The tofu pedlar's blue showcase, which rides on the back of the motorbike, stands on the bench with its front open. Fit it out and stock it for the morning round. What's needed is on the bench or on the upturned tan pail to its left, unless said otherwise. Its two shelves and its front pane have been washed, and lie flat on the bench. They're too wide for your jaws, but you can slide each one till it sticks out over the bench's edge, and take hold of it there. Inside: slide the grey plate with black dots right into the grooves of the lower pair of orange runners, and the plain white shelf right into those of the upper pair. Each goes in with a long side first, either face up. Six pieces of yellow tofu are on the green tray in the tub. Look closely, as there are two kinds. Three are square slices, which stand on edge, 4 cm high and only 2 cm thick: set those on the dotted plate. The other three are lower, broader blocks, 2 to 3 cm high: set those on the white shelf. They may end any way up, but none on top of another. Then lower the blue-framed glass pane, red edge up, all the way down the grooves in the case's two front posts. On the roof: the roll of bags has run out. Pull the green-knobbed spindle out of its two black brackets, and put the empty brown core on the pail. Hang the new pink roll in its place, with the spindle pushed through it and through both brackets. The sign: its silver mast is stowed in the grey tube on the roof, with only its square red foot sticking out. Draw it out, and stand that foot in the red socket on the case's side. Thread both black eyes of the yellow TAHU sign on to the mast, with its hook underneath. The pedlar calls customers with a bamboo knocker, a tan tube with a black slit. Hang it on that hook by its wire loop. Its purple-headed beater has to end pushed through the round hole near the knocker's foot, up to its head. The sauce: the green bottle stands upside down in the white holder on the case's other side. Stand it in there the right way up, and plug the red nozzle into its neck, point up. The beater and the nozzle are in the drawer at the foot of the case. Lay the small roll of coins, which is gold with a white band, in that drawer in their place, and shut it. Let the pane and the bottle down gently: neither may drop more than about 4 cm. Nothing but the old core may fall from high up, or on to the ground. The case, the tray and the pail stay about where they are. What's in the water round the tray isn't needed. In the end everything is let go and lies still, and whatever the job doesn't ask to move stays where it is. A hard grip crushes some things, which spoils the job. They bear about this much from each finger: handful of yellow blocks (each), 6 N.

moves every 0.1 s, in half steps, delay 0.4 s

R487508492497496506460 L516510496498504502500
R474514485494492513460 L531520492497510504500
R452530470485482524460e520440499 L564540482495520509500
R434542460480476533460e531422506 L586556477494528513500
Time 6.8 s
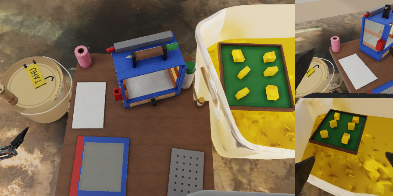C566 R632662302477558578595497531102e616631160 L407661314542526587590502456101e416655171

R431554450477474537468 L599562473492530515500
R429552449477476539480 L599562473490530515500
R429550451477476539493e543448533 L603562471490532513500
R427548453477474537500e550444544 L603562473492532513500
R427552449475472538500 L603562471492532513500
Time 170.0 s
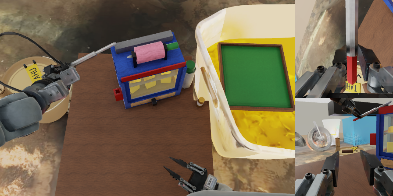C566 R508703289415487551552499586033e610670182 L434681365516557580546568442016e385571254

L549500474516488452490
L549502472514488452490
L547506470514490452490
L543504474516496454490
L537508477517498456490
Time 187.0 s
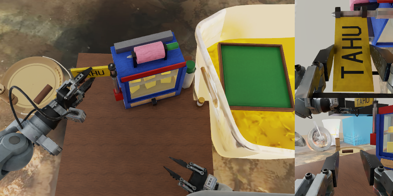C566 R508703289415487551552499586033e610670182 L455666351563498578500600503050e373617224

L498504498
L498504498
L498504498
L498504500
hold
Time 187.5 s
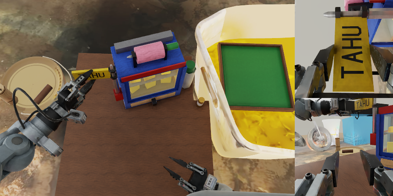C566 R508703289415487551552499586033e610670182 L455669351563498578500600502050e372616227

hold
hold
hold
L500500500500500500514
L500500500500500500512
L500500500500500500511
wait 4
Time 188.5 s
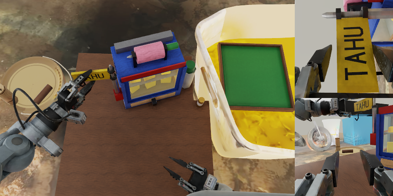C566 R508703289415487551552499586033e610670182 L454669351563499578500600502059e372616227

L498500482
L495500464
L482504440497496494500
L473504427497494490500
L450518452491486479508
L432528487488478467508
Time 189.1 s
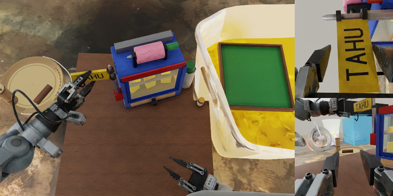C566 R508703289415487551552499586033e610670182 L454670349563499578500600502061e373616224

L418540506485476464506
L415546511483474462500
L415544515483474464500
L419542512485474464500
L417540515485474462500
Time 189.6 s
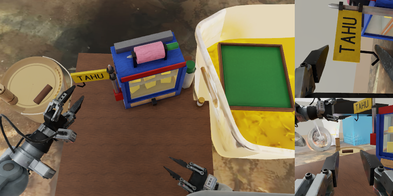C566 R508703289415487551552499586033e610670182 L442673339552493585518598496067e376619209

L419542514485474462500
L419538514485474462500
L419538514485474462500e508526487
L419538512487474461500e510528483
L417536513487474461500
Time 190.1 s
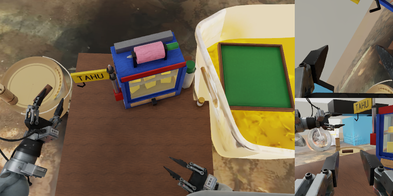C566 R508703289415487551552499586033e610670182 L420684342527493596553585491068e376623211

L417536515487474461500
L419534516487474461500
L421534516487476463500e508520487
L421534516487476463500e510522483
L411530515487472461500
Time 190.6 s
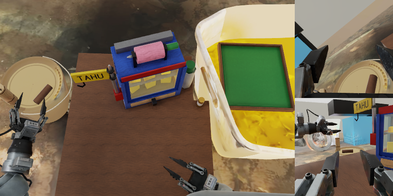C566 R508703289415487551552499586033e610670182 L399694346501502600581559498068e377627209

L415528517487474463500
L418528519488474465500
L420528518488474465500
L432520519490480471500e504520501
L442514518493484477500e506522501
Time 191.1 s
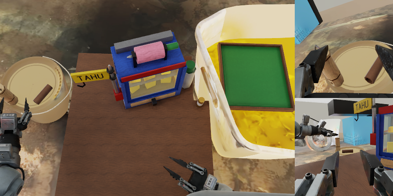C566 R508703289415487551552499586033e610670182 L378705349481519596595528513068e378631208

L459508511496488482500
L473502508499492490500
L488500504
L496498502
hold
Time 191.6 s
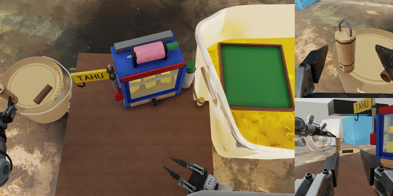C566 R508703289415487551552499586033e610670182 L361713352471536589596504529068e378634209

hold
L498506512500498500489
L495514525500496500489
L491522539500496500491
L490526548500494500500
